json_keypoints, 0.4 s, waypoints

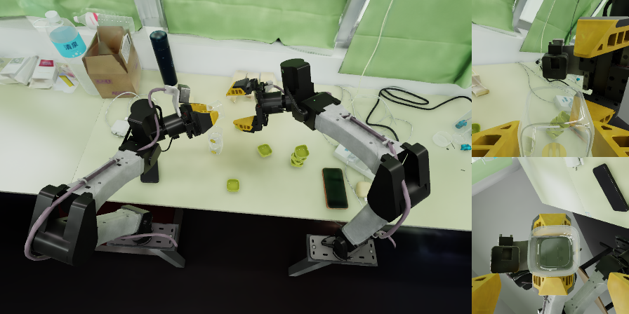R 305 50 276, 1 95 -30, -45 -26 -85, 79. L 296 114 262, 50 -87 -2, -74 -43 52, 46. Camera -161 25 852, 48 1 -88, 7 -100 2
{"right": {"points": [303.2, -64.3, 312.3, 327.2, 63.1, 318.4, 282.5, 37.1, 234.1]}, "left": {"points": [236.5, 218.2, 263.9, 271.7, 99.8, 279.1, 320.4, 128.4, 244.5]}}

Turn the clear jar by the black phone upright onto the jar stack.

{"right": {"points": [305.5, -12.9, 296.7, 329.9, 114.5, 301.4, 284.7, 88.0, 217.8]}, "left": {"points": [236.1, 218.3, 264.3, 275.2, 102.2, 277.0, 316.2, 126.2, 248.0]}}
